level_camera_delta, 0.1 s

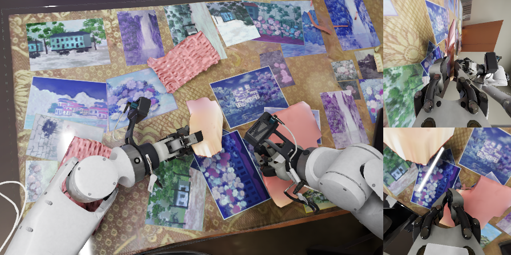R 292 782 199, -38 86 34, 68 1 74, 0. L 145 760 227, 85 27 46, 30 -95 0, 10. Camera 853, 17 94 31, 98 -18 0

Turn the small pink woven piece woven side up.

R520501508501503501500 L500501500543514524490
